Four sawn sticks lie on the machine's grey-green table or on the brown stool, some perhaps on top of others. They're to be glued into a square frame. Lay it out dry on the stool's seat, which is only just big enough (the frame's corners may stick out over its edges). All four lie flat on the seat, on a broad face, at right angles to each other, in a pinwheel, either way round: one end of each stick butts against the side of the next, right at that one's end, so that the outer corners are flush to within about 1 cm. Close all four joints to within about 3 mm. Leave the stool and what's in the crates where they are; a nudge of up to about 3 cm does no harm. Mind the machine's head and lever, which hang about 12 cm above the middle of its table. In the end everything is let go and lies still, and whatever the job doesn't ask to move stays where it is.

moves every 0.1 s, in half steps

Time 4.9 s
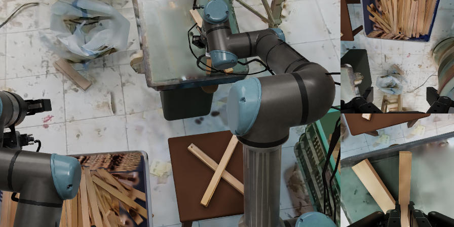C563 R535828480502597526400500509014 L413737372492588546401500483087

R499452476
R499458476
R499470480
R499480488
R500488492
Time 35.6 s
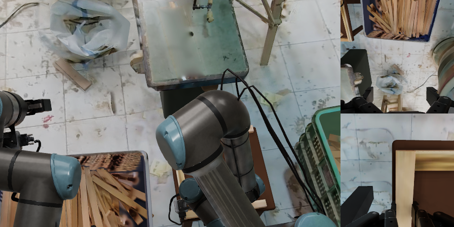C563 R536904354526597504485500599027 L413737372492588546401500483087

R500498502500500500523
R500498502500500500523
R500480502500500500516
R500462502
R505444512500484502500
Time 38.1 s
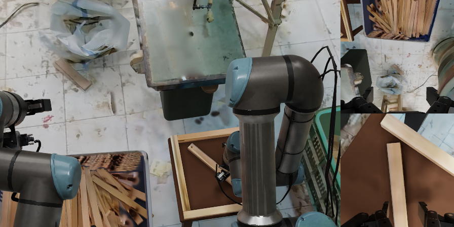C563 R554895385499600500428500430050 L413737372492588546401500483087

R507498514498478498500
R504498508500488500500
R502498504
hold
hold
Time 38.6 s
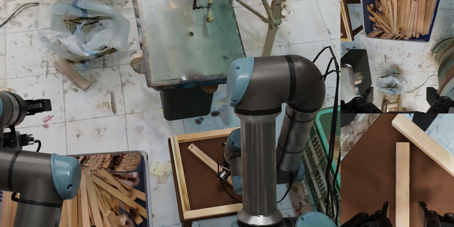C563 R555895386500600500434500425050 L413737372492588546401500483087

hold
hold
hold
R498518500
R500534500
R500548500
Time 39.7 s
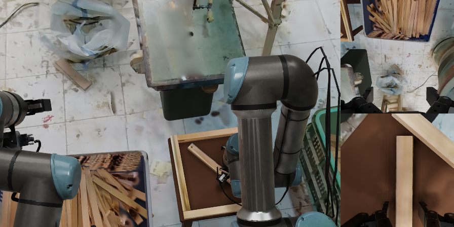C563 R555904387499600500434500425050 L413737372492588546401500483087

R500518498500502498465
R500508498500500500465
R500506498500500500476
R500504500500500500480
R500486498498500500490
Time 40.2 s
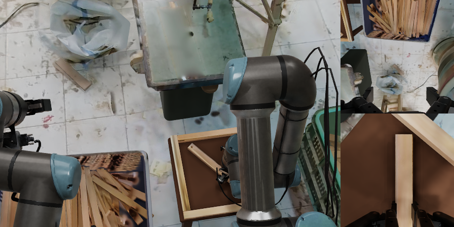C563 R555905387500600500433500425025 L413737372492588546401500483087

R500466498498500500490
R500456498498500500490
R500448500
R500460500
R500474500
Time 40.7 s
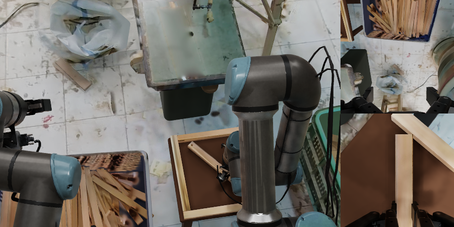C563 R555899386499600500434499425025 L413737372492588546401500483087

R500486500
R502494500
R502496500
R502498498
R500500498
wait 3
R518498499500510500490
R536496498500520500490
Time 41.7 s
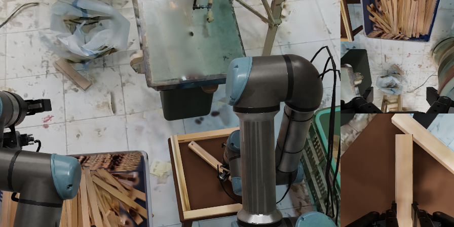C563 R555898386499600500433499426025 L413737372492588546401500483087

R578494496500544500490
R612494495500562500490
R644498493500580500490
R664502492500590500490
R658506492500588500490
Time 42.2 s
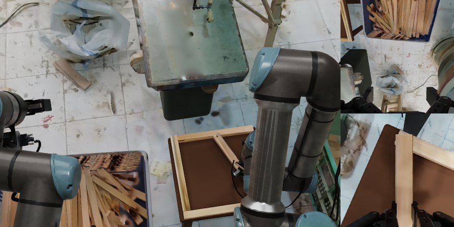C563 R572897386499600500413500451025 L413737372492588546401500483087

R646510491500582500490
R614512492500564500490
R588512492498550500490
R556508493498532500490
R534506496498520500490
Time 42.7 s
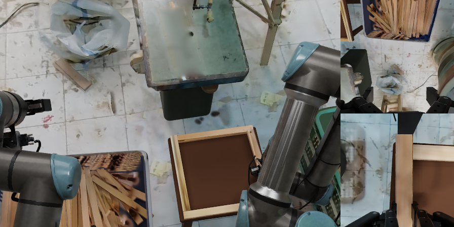C563 R588898386499600500402500481025 L413737372492588546401500483087

R518504497500510500490
R510502498
R506502498
hold
hold
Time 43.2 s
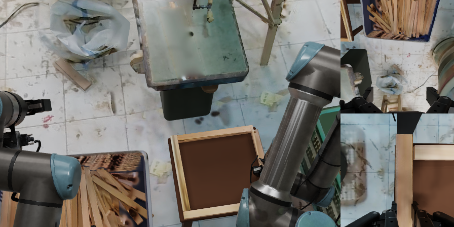C563 R590899386500600501401500484025 L413737372492588546401500483087

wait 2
R500512498
R500522500
R500530502
R500536506
R496532510
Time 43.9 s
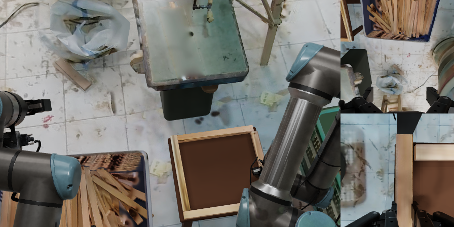C563 R590902385499600500401500484025 L413737372492588546401500483087

R493524514
R489516517
R485510519
R483506513
R482504509
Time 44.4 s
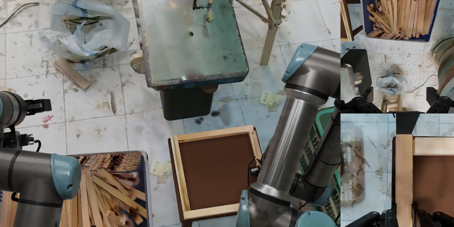C563 R589904387499600500401499484026 L413737372492588546401500483087

R486500507
R490500506
R494498504
R498498504
R498498504
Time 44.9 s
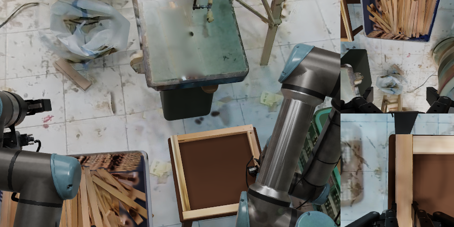C563 R587905388499600500401499484026 L413737372492588546401500483087

R500498504
hold
hold
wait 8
R500502498498500500522
R500502498498500500522
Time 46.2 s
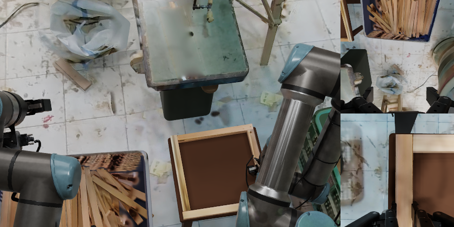C563 R587904388499600500401500484026 L413737372492588546401500483087

R500500500500500500522
R500498500500500500522
R500480500500500500515
R500462500
R489424511
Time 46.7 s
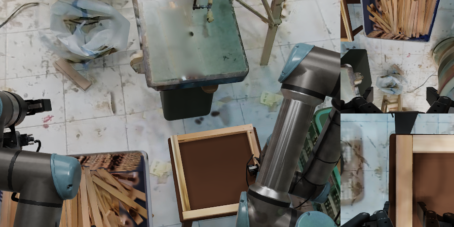C563 R587902388500600500401500484048 L413737372492588546401500483087

R479392523
R456366548
R437352571
R422344588
R413338600
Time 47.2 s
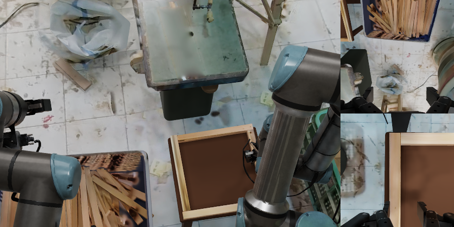C563 R581884397499600500401499484048 L413737372492588546401500483087

R407336607
R405334609
R407338605
R409344603
R420362590
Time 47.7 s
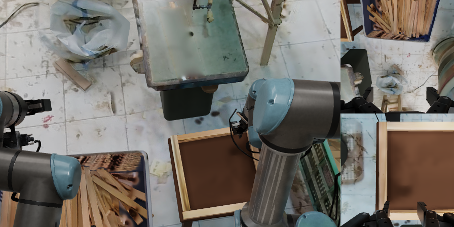C563 R567860413499600500401499484048 L413737372492588546401500483087

R430378578
R445406561
R458428546
R473454529
R485472517
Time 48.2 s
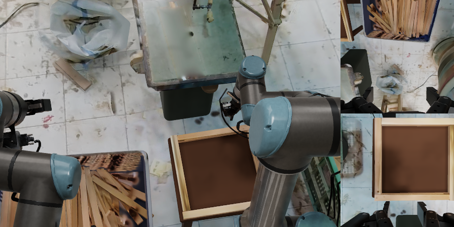C563 R559846422499600500401500484048 L413737372492588546401500483087

R492486508
R496494504
hold
hold
hold
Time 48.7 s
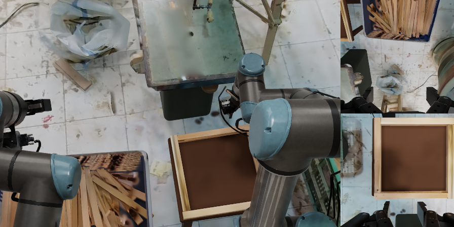C563 R558845423499600500401500484048 L413737372492588546401500483087

hold
hold
hold
hold
hold
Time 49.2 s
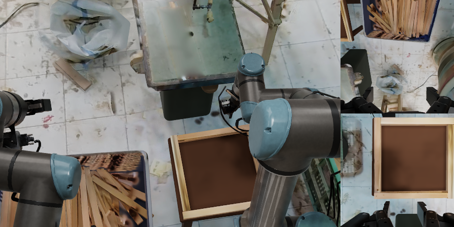C563 R558845423499600500401500484048 L413737372492588546401500483087

hold
hold
hold
hold
hold
